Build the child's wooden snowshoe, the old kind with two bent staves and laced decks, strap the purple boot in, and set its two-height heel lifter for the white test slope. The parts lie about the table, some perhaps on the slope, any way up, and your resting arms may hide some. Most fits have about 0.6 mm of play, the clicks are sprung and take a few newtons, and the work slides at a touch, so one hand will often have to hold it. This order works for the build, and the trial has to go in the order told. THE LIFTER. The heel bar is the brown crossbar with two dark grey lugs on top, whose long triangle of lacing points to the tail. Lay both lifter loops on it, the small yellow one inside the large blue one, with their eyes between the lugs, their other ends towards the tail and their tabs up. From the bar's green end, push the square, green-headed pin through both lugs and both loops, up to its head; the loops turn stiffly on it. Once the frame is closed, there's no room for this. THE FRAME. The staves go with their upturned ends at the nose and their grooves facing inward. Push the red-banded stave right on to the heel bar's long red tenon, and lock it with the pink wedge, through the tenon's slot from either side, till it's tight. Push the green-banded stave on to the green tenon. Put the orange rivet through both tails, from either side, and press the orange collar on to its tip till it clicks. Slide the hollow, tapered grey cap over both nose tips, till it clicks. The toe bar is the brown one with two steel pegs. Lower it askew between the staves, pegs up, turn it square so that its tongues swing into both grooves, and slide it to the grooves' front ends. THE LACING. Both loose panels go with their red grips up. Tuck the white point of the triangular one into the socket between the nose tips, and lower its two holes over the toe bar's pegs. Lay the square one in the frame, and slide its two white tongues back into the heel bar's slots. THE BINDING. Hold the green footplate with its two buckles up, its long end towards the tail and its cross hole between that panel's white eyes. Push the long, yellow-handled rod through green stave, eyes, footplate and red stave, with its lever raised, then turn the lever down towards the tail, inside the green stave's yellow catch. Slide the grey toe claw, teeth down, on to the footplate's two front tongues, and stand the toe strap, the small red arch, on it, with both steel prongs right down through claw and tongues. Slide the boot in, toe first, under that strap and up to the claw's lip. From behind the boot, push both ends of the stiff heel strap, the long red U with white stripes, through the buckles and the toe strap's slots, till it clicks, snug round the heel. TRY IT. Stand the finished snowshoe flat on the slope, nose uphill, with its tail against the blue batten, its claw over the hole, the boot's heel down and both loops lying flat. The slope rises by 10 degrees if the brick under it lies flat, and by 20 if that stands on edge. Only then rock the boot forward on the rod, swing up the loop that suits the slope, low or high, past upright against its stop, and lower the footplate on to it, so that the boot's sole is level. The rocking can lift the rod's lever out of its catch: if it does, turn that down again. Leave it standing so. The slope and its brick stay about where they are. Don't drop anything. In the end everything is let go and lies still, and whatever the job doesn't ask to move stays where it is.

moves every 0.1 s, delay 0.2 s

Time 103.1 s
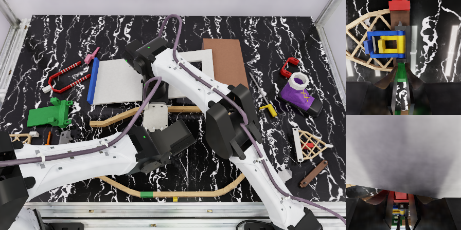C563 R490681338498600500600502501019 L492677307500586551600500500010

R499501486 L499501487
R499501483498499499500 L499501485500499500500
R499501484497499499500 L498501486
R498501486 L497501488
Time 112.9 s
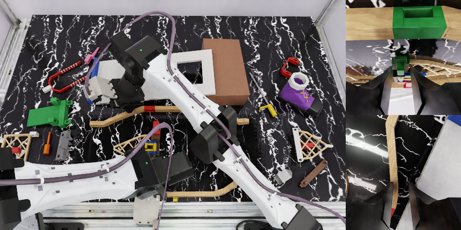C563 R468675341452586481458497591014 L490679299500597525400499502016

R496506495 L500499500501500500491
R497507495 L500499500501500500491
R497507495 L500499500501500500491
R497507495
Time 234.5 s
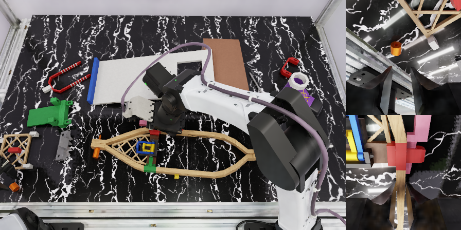C563 R502680324473596500506502600013 L397671285499600500558500582027

L499500502
L499500502
L499500502
L499500502
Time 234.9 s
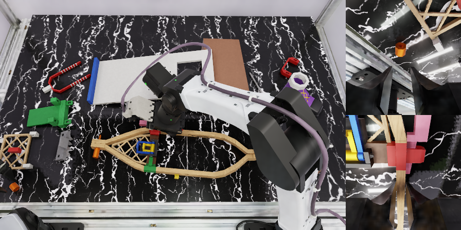C563 R502680324473596500506502600013 L397671284499600500558501581027

L498499502
L498499503
L499498503
L499498503
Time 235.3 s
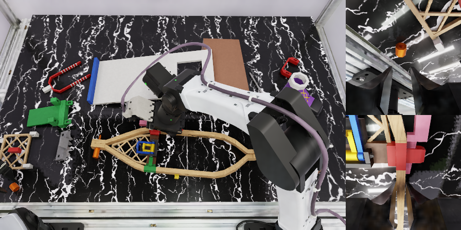C563 R502680324473596500506502600013 L397672284499600499559501581027

L499498502
L499499501
hold
hold
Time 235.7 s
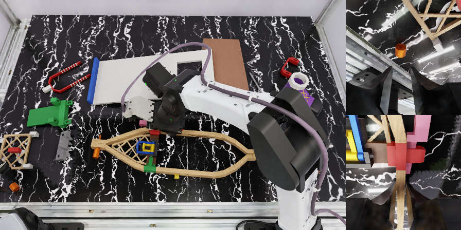C563 R502680324473596500506502600013 L397672285499600500559501581027

L498508501500503499507
L497514501500505499507
L497518500500506498505
L500519499500504498500
L503519497500503498500
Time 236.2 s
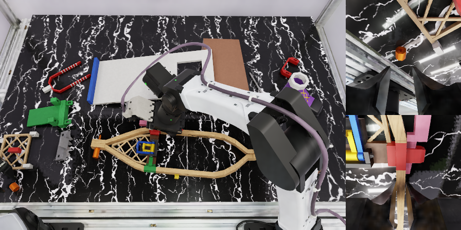C563 R502680324473596500506502600013 L395673286499600500562501579034

L505518496
L505517496
L505514496
L506514496
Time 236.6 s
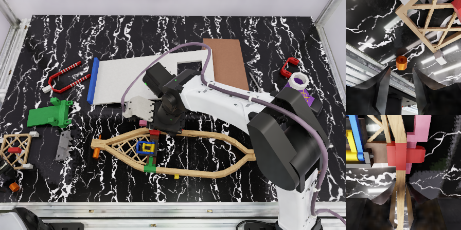C563 R502680324473596500506502600013 L394677286498600501563501577034

L507514495
L507514495
L507511495499500497500
L507509495
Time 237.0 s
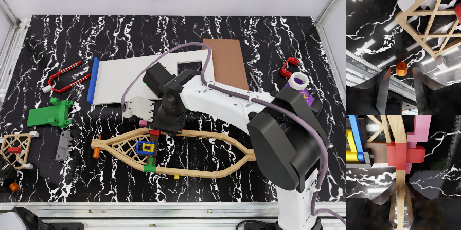C563 R502680324473596500506502600013 L394680286498600501563500577034

L507507495
L508507494499500497500
L508506493498500497500
L509506493498500497500
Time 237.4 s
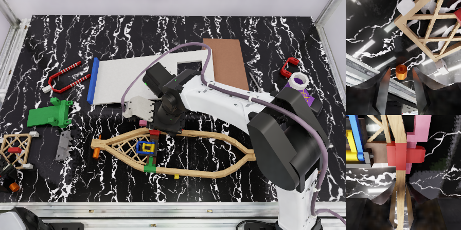C563 R502680324473596500506502600013 L394680287497600502563500577034

L508505494498500497500
L505503496
L503501499
hold
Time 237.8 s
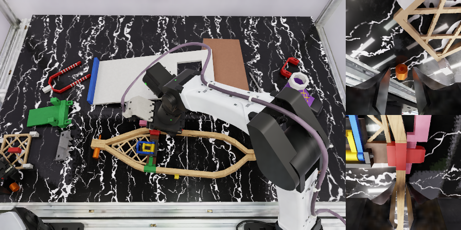C563 R502680324473596500506502600013 L395682285500600500563500577034

hold
hold
L500500499500500500473
L500500499500500500473
L500500499500500500482
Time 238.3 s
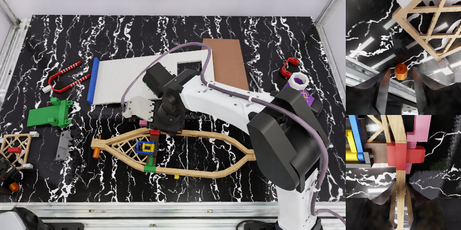C563 R502680324473596500506502600013 L396682285500600500563500577026

L500500499500500500489
L500500499500500500489
L500500499500500500489
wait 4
L501488500
L502476501500501500490
L512458510500506500490
L520443521501512501490
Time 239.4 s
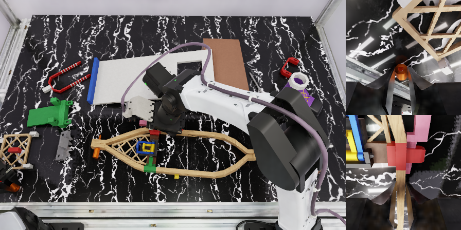C563 R502680324473596500506502600013 L396681284501600500563500577019

L532439533502518501490
L543441534500520500490
L553457535498521499490
L559470538497522499490
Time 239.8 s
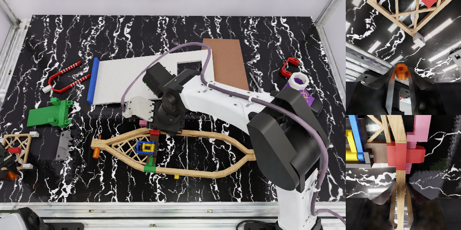C563 R502680324473596500506502600013 L403665294499600504577499563019

L561485542496523499490
L561492545497524499490
L559496549500524500490
L560498551501525500490
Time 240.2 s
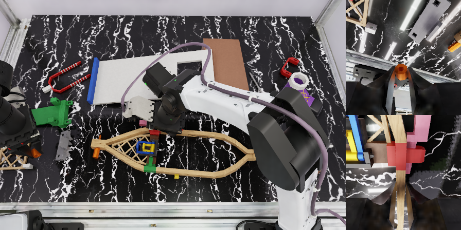C563 R502680324473596500506502600013 L422659305500600499593500537019

L556512549502523500490
L553526547502522499490
L544541539503519499490
L538548538504517499490
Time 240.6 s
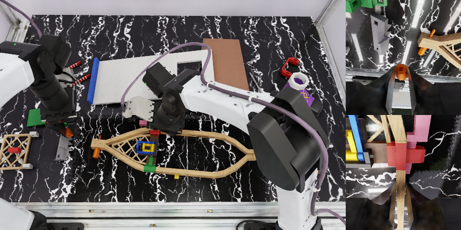C563 R502680324473596500506502600013 L439663319500600496599501511019

L531541535507514498490
L527533533507512498490
L520516528508508497490
L516504522508505497490
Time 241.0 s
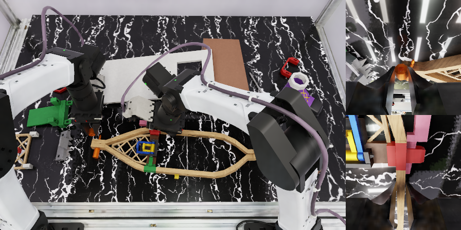C563 R502680324473596500506502600013 L447679324498600493600501497019

L514498518507503497490
L512497513505502498490
L511497511504502499490
L510497510504502499490
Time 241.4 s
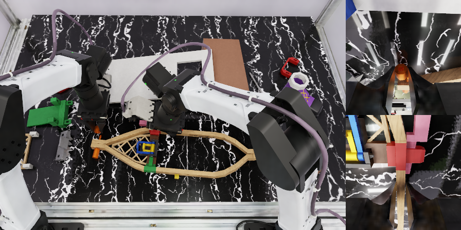C563 R502680324474596500506502600013 L448681327499600496600500494019

L509497509503502499490
L505499506
L501500503
hold
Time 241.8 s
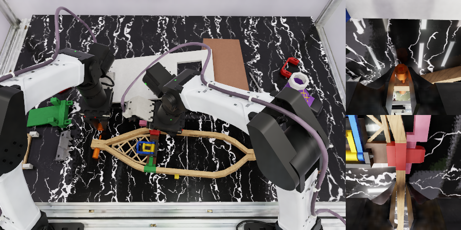C563 R502680324474596500506502600013 L451680330500600500600500492019

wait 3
L499501495501500500490
R501500500 L499502491502500500490
L498503488503500500490
L498501485504500501490
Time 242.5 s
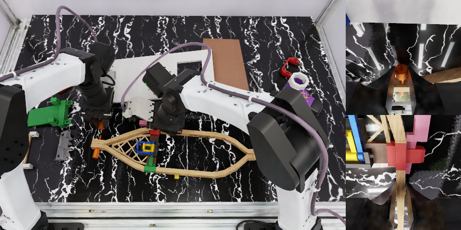C563 R502680324474596500506502600013 L451681330500600500600500492019

L499497489505500500490
L499498489505500501490
L499498490505499501490
L498499489505499501490
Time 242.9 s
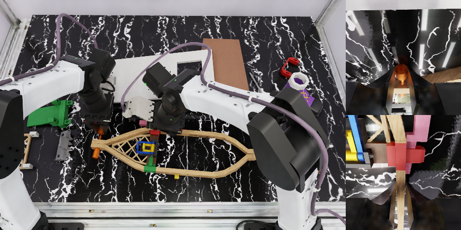C563 R502680324474596500506502600013 L451682326501600501600499490019

L498499490503499501490
L497499493502498502490
L497500495501498502490
L497499495501498502490
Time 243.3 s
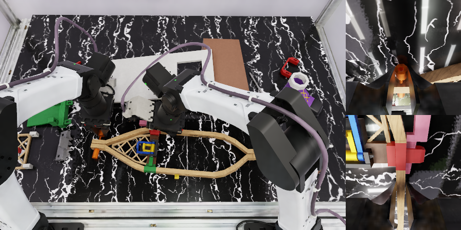C563 R502680324474596500506502600013 L451682325502600504599499489019

L497499495
L497499495
L497500495
L497500495
L498500497
L498500498
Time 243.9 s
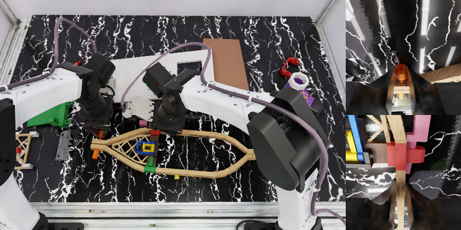C563 R502680324474596500506502600013 L451682324501600506600500491018

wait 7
L500498500500499501490
L501496502500498501490
L501496503
L502496503
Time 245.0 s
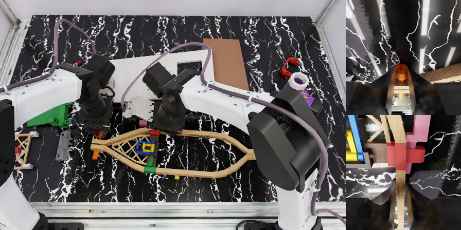C563 R502680324474596500506502600013 L451682324500600506600501492018

L503497505
L503497505
L503496505
L503496505
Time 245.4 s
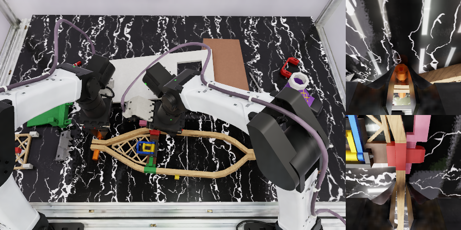C563 R502680324474596500506502600013 L450682323499600505600501493018

L503497505
L503497505
L503498505
L503499505
L502500504
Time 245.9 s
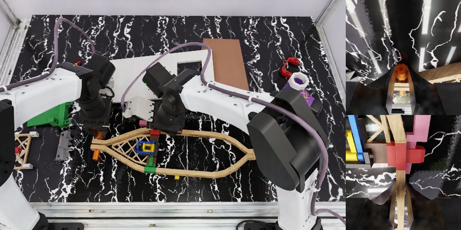C563 R502680324474596500506502600013 L450681323499600505600502493018

L502500503
L502500503
L502500502
L501501501
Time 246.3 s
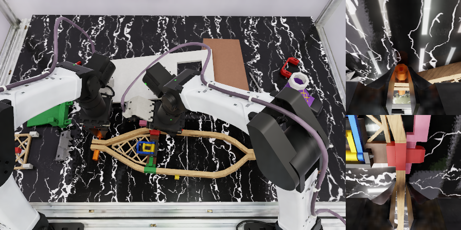C563 R502680324474596500506502600013 L451680324499600505600502493018

L500502499
L500502499
L500502499
L500502499
L500502499
L500502499
L500502498
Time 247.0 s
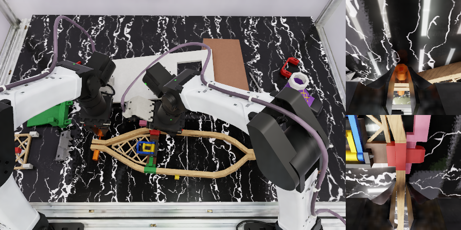C563 R502680324474596500506502600013 L451680325499600506600501493018

L500502498
L499502498
L499502498
L500502498
L501502498
L501502498
L501502499
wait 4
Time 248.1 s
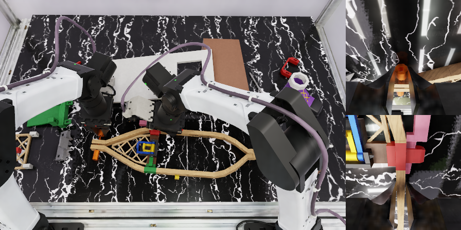C563 R502680324474596500506502600013 L451681324499600506600501493018

hold
L499500499
L498500498499501500490
L498499497
L498498497
L497498497
L496499496
L496499496
L496500496
L497500497
L498500497
L499500498
